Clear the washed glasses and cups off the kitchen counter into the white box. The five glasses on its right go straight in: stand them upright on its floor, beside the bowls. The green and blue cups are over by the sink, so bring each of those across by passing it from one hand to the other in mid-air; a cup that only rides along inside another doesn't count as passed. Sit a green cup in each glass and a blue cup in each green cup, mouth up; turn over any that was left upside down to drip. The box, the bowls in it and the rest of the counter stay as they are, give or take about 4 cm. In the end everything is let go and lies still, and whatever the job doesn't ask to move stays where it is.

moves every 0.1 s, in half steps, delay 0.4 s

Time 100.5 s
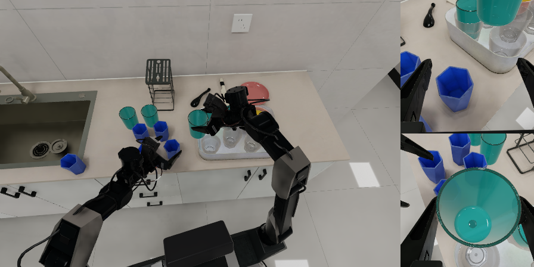C559 R502656359418548531535500594073 L479673343560524576578500438095

R499508489502514501490 L438522489500490500500
R497512482502512501490 L428528488498488499500
R499504483502506501490 L450518493500490500500
R500502487502506501490 L461516492500492500500
R499502491502508501490 L463514493500492500500
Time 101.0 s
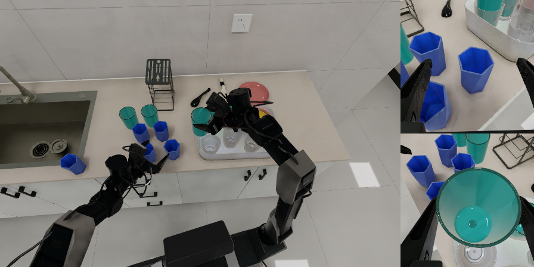C559 R505655360422547541547500588073 L466678340553524581584500445095

R497502489502506501490 L461514492500492500500
R497500491502504501490 L468512494
R498498493501504502490 L474510496500496500500
R498498493 L478508497
R498498493502502501490 L482506497500496500500
